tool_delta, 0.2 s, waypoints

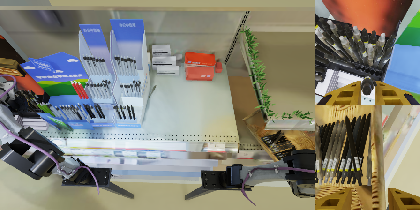R 617 961 165, 41 73 54, 46 34 -82, 34. L -594 710 400, -20 76 62, 97 5 26, 10. Camera 1033, -2 88 48, 100 2 0

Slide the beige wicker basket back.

R510507506495501499480 L512498503500502503490
